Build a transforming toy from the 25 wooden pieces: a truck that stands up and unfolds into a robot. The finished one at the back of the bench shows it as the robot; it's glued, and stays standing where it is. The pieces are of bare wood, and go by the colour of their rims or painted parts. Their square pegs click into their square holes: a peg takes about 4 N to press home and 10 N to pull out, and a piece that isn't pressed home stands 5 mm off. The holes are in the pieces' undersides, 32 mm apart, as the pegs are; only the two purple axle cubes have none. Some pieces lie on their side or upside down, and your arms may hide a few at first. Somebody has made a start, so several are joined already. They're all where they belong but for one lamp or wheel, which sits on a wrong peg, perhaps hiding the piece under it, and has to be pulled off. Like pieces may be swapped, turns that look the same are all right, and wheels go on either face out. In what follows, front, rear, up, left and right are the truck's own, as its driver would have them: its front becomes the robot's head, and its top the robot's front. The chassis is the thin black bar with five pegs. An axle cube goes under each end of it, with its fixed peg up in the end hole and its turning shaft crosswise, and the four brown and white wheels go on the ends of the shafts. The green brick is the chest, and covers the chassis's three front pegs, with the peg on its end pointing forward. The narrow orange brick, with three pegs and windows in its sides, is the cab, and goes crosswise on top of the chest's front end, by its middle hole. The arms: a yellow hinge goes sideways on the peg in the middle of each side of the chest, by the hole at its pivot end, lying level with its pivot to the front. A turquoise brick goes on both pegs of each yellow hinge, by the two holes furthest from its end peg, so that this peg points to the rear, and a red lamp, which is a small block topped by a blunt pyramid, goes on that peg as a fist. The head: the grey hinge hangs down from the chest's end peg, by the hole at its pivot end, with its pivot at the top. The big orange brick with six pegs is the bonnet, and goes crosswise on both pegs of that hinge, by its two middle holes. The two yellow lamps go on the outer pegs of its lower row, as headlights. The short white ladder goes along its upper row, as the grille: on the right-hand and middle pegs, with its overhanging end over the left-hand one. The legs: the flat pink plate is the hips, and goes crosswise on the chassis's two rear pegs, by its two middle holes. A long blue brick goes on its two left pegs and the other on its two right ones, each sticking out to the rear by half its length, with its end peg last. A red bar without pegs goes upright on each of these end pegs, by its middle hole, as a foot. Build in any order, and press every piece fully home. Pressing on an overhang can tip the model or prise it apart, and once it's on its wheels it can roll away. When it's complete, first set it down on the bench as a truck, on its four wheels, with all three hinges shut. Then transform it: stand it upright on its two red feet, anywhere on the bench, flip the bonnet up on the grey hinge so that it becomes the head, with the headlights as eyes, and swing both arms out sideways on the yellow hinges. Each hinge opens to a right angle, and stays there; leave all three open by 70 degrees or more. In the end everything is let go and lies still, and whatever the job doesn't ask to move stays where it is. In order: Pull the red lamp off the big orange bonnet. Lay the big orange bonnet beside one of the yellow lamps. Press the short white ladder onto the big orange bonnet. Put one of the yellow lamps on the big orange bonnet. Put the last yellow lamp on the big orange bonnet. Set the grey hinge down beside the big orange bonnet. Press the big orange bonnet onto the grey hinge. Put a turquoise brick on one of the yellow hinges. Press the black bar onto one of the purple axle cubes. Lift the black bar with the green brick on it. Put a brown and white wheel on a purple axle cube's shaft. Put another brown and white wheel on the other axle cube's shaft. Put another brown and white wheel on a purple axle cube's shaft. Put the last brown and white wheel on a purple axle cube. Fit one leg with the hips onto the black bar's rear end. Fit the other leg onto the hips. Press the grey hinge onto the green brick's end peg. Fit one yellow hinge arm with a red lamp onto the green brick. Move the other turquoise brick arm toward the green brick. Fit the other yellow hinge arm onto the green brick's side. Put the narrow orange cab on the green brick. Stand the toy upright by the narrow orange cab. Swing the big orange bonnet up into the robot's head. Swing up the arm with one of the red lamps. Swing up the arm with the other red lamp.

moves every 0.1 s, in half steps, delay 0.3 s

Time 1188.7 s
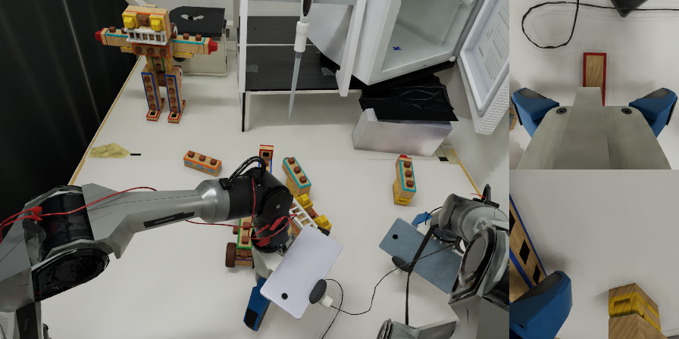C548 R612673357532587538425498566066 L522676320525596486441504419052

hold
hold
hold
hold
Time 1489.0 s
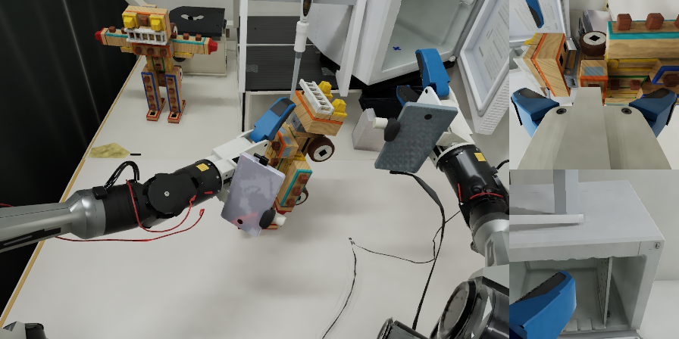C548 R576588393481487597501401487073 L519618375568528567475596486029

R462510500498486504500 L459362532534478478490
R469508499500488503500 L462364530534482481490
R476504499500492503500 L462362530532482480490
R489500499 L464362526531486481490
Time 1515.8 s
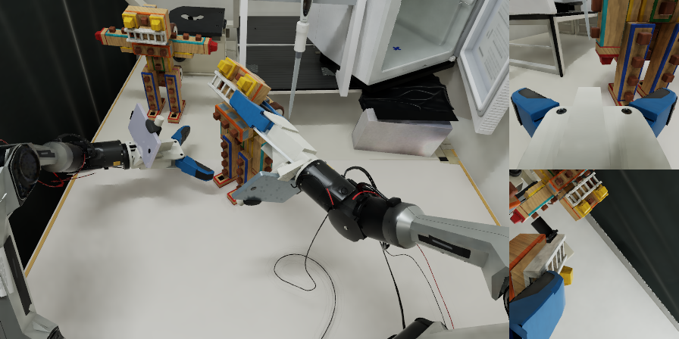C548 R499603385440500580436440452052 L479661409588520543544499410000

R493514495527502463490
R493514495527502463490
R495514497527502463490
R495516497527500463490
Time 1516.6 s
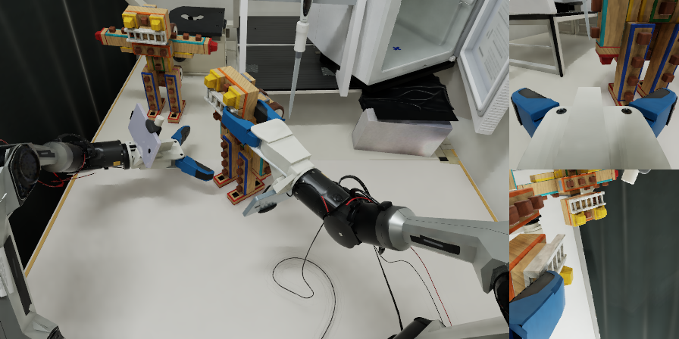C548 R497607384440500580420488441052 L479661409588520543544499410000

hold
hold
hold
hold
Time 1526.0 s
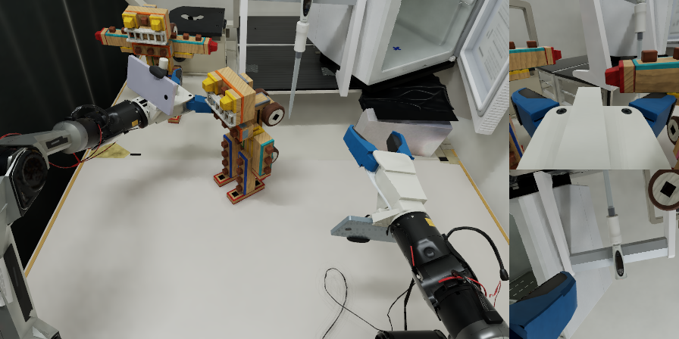C548 R559609372490510599402481493075 L479630435569501572572501431000

L503484500
L503494500
L498496497
L495500494
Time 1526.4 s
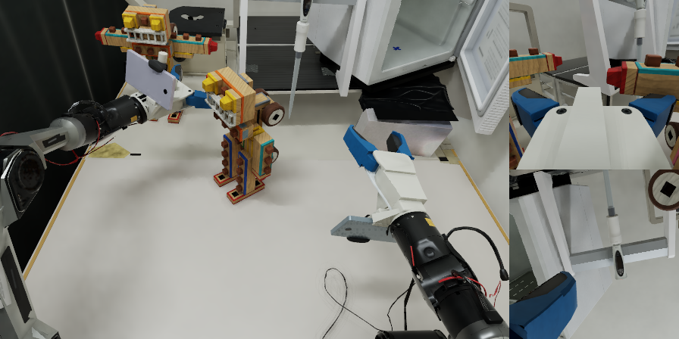C548 R559609372490510599402481493075 L479627435569502573573501431000

L491504489
L489504489
L486502488
L484500490
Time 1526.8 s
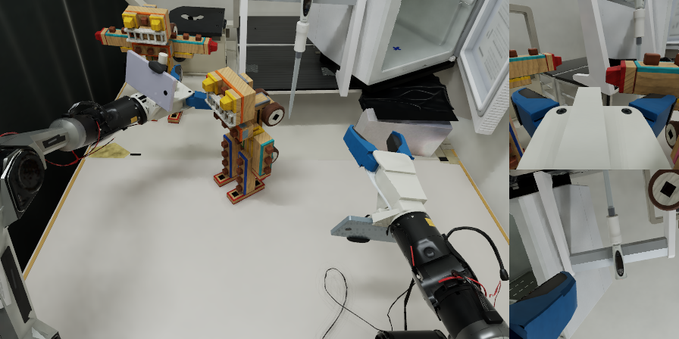C548 R559609372490510599402481493075 L479627434569501573573501431000

L488496494
L490492497
L493490501
L493490501
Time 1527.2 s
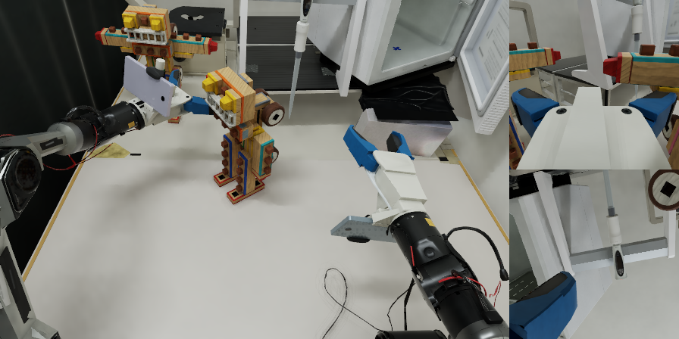C548 R559609372490510599402481493075 L478629432569502572572501431000

L494490499
L494490499
L494492499
L497496500
hold
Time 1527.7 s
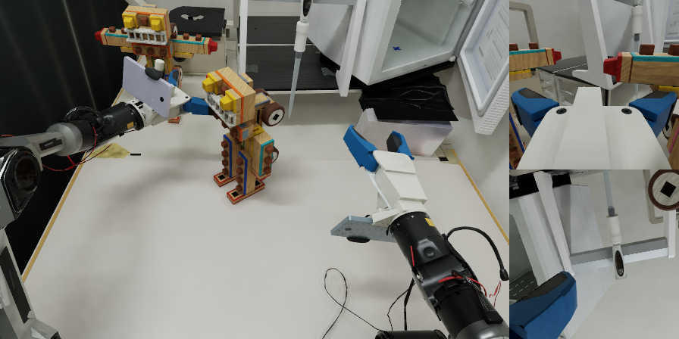C548 R559609372490510599402481493075 L478629432569501572572501431000

hold
hold
L478504479
L458508457
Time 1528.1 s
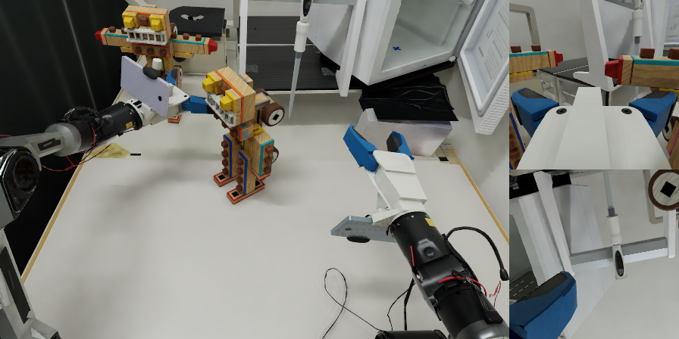C548 R559609372490510599402481493075 L477628432569500573573501431000

L458508457
L469462474507498492500
L482418486510496484500
L486382488514494476500
L480366490515494470500
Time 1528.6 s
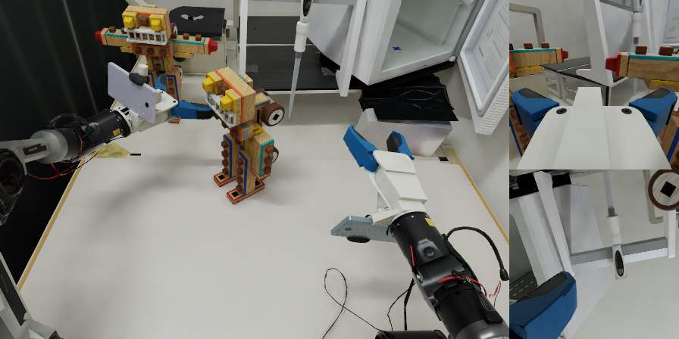C548 R559609372490510599402481493075 L471628427568499573573499432000

L485364484516496469500
L493366478518496471500
L516368469523498474500
L539374462524502476500
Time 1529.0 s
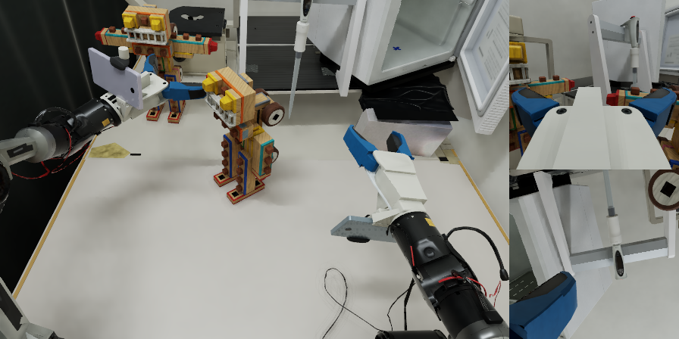C548 R559609372490510599402481493075 L468612426565487575575497434000

L564390452528502481500
L577400449528502483500
L578422451524500489500
L574438455521500491500
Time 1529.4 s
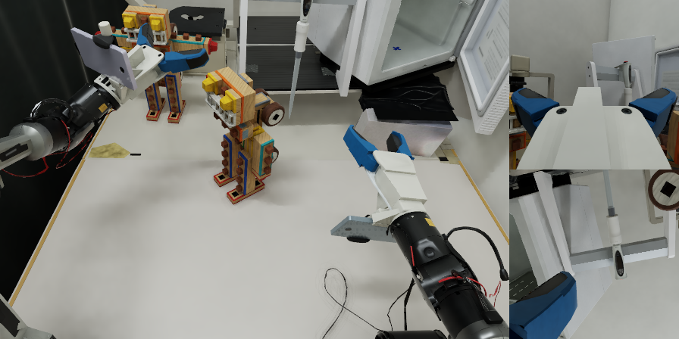C548 R559609372490510599402481493075 L470587421559466573576494435000

L571452457518498494500
L569460456516498495500
L571464454515496496500
L571466452515496496500
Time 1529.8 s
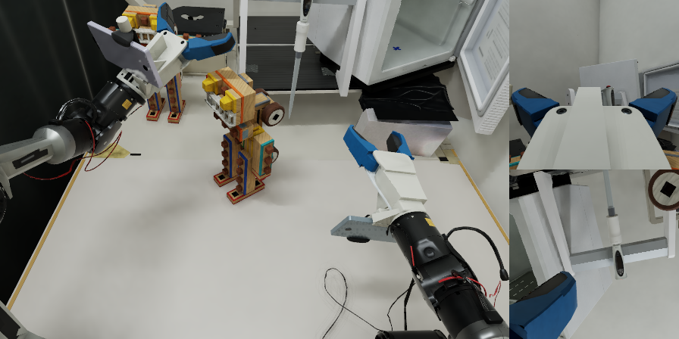C548 R559609372490510599402481493075 L483574413557452567575498434000

L570472447512494496500
L569478446510494497500
L568482444509494498500
L568492444507494499500
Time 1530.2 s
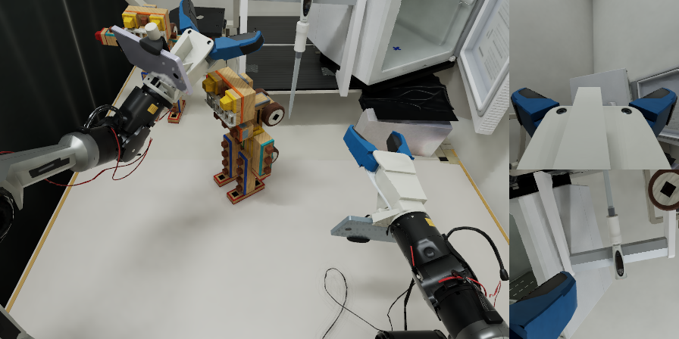C548 R559609372490510599402481493075 L495569406554446564577501436000

L568502441504496502500
L570508440504496505500
L566526448499500508500
L563542453496502511500
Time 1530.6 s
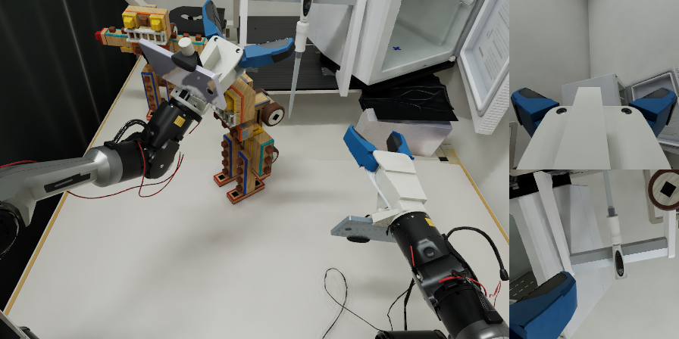C548 R559609372490510599402481493075 L505566398552443563578503438000

L560552460494506512500
L559562461493508513500
L558570464491510515500
L558580467490510516500
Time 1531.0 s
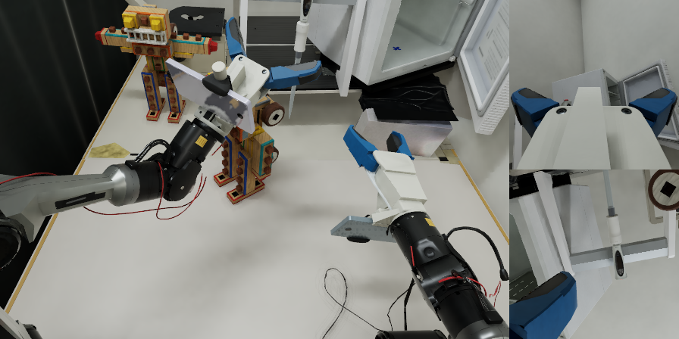C548 R559609372490510599402481493075 L516571388554445564579507439000

L544562478491508512500
L544564475491508512500
L546570471491510515500
L554584465489512519500
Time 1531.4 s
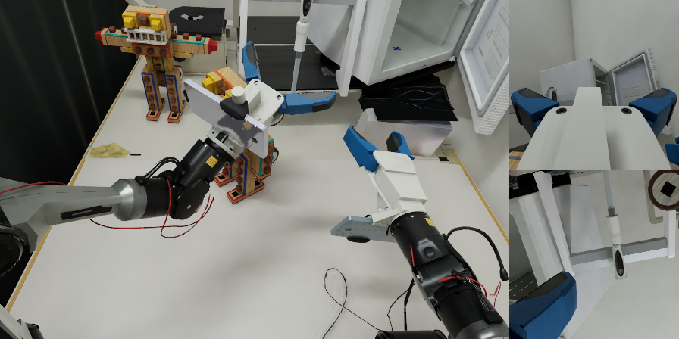C548 R559609372490510599402481493075 L524580383560452563575508435000

L543566474491510515500
L538574478488508514500
L535586477487506516500
L537602476484506518500
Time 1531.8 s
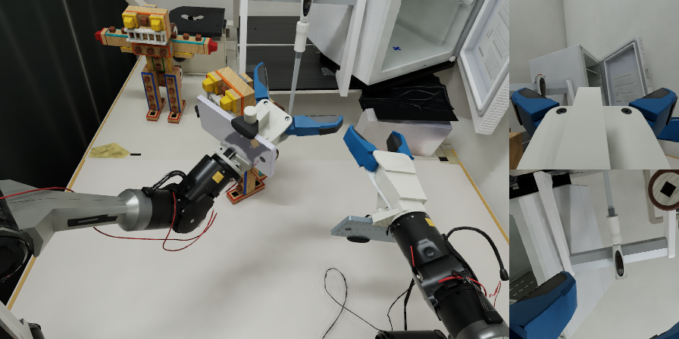C548 R559609372490510599402481493075 L528588378565458563572510432000

L529580482488506514500
L520582487486504514500
L514590492483500514500
L511604491478500515500
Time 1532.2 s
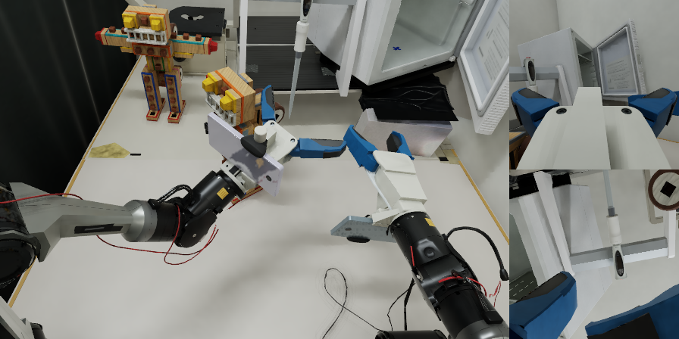C548 R559609372490510599402481493075 L532599375569466564570509429000

L512584493484500512500
L505584493483500514500
L499592493480498513500
L497606492478496515500
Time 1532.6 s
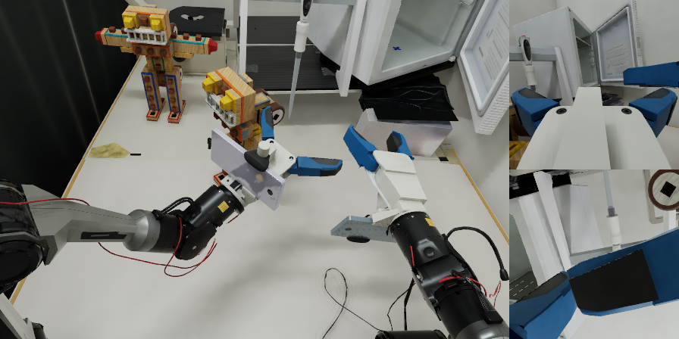C548 R559609372490510599402481493075 L532610374570474567570507429000

L499584493483498511500
L495582494483498511500
L489584493481496512500
L485598491479494512500
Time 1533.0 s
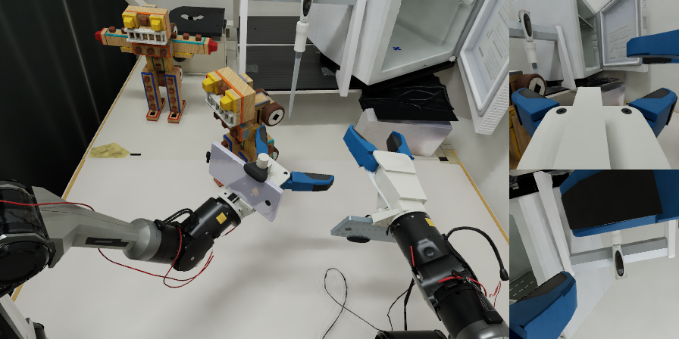C548 R559609372490510599402481493075 L530622374569484571572505431000

L493578491483496511500
L487580490483496511500
L481582489481496512500
L477598487478494515500
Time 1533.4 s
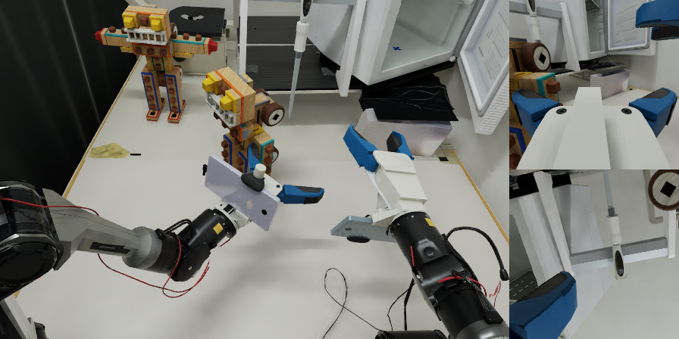C548 R559609372490510599402481493075 L526633373566493575575502434000

L486578488483496511500
L481578489483494511500
L474576490483494511500
L470576491483492511500
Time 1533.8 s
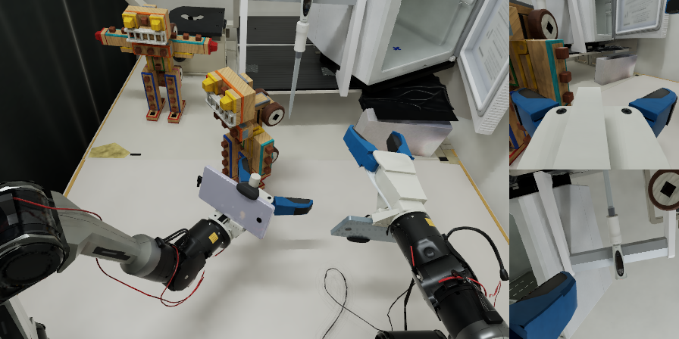C548 R559609372490510599402481493075 L522643373563503578578501437000

L474570493486494511500
L479558493487494510500
L483548495491494507500
L485542497491496507500
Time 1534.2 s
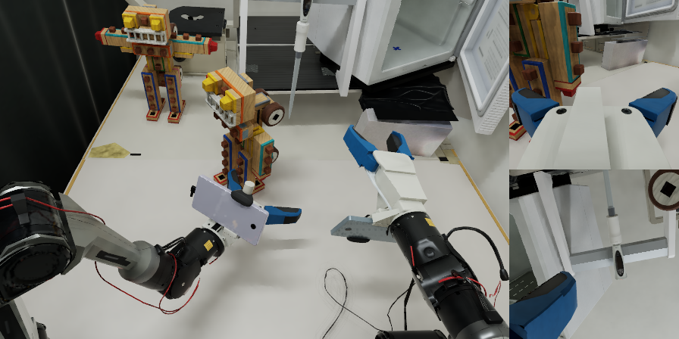C548 R559609372490510599402481493075 L516652373558511581581500442000

L488538494492498506500
L491534495493498508500
L490534497493498508500
L490534497493498508500
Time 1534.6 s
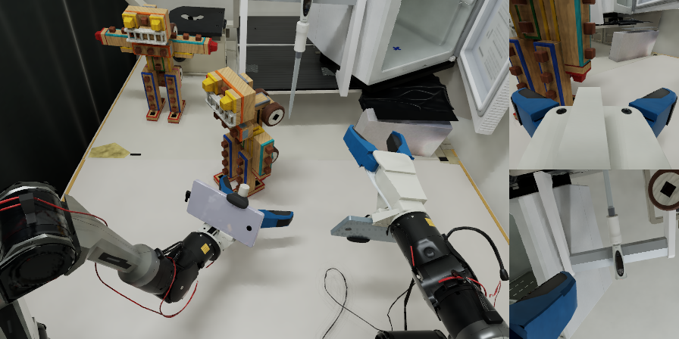C548 R559609372490510599402481493075 L512656373554515583584500446000

L491536495493498508500
L493534495493500508500
L498530494494502505500
L502526493494502505500
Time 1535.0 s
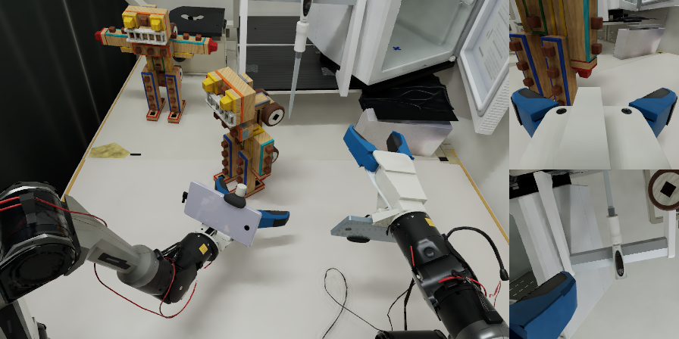C548 R559609372490510599402481493075 L510658374551517584585500448000

L504524492497502505500
L504524492497502505500
L505522493497504505500
L505518493
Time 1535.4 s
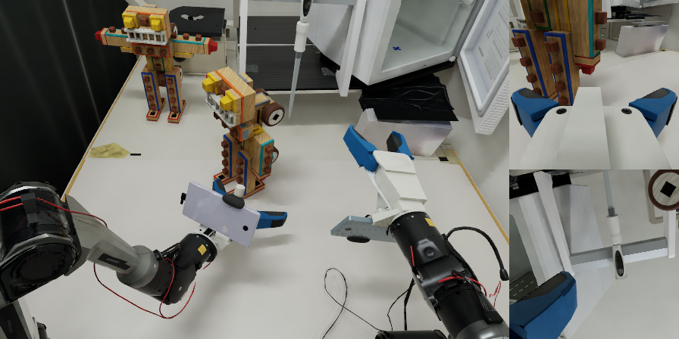C548 R559609372490510599402481493075 L509659374550518585586500449000

L503512495
L503508495
L503504498
hold
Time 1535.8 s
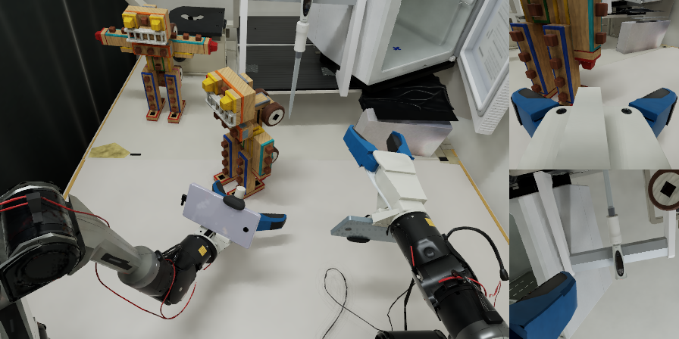C548 R559609372490510599402481493075 L508661373550520584586501449000

hold
hold
hold
hold
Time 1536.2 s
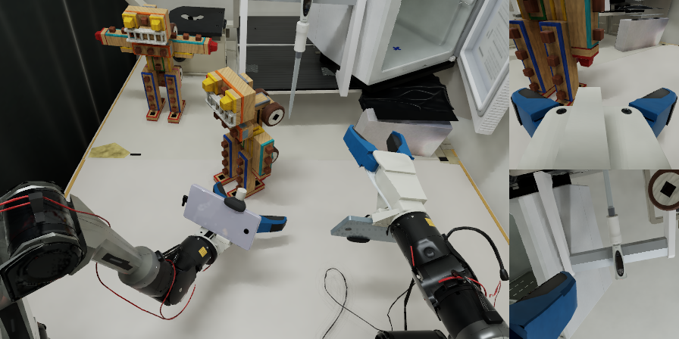C548 R559609372490510599402481493075 L509662373551520584585501448000

L514506524500502500500
L527510550502504499500
L537508563
L541502559
L529498546
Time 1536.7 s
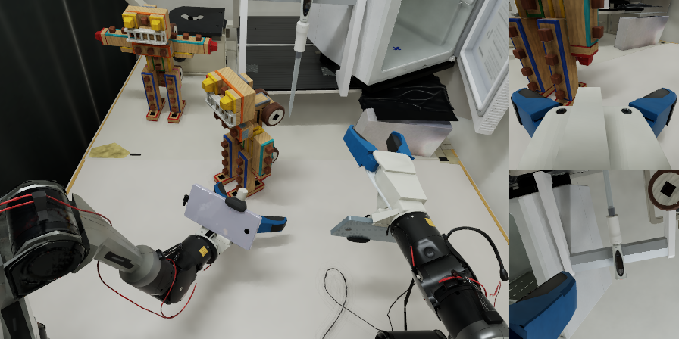C548 R559609372490510599402481493075 L509663375551521583585502447000

L517494535
L505492526
L502490522
L501482514
